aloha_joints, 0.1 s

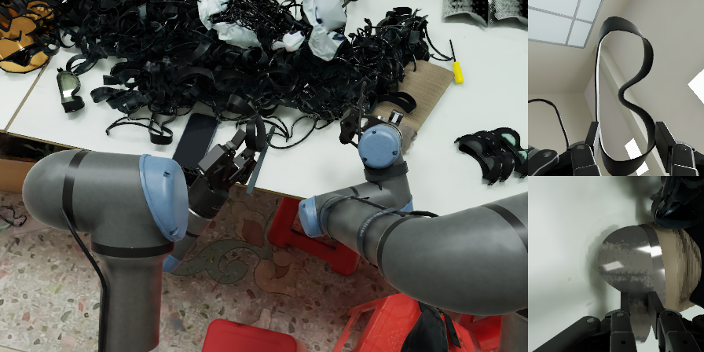R joints -69 -125 -110 -2 61 -53, 725 -308 54, 61 -28 -74, 67 -32 67, 19. L joints -91 -146 -108 116 58 -126, 554 20 261, 62 -54 56, -30 50 81, 49. Camera 74 -30 997, 48 2 -88, 6 -100 1
[-1.586, -2.540, -1.893, 2.018, 1.008, -2.205, 0.56, -1.203, -2.182, -1.923, -0.043, 1.072, -0.933, 0.21]

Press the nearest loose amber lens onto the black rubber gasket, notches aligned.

[-1.586, -2.540, -1.893, 2.018, 1.008, -2.205, 0.11, -1.202, -2.169, -1.924, -0.055, 1.072, -0.932, 0.00]
